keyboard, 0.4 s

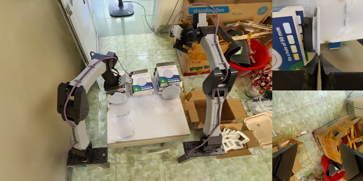R 256 674 730, -44 69 57, 26 -51 82, 86. L -153 777 440, 26 96 -13, 6 -15 -99, 3. Camera 896, -2 86 51, 100 2 0

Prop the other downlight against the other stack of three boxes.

L> a1 f1 x3
